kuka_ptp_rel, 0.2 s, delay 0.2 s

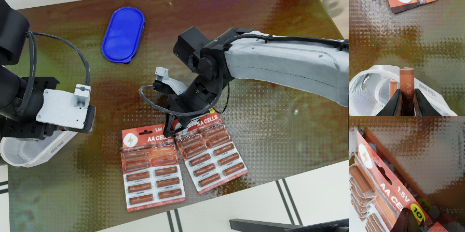R joints 32 129 88 -50 -46 0, 280 9 13, -39 60 -70, 36 -60 -71, 0. L joints -12 97 75 -66 12 91, 296 212 98, -1 -21 -98, -97 22 -3, 13. Camera 118 51 547, 34 -11 -93, -15 -99 6

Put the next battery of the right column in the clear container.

L: PTP_REL {A1 0.98, A2 0.41, A3 0.57, A4 -0.26, A5 -0.58, A6 1.59}
L: GRIP(7.8)
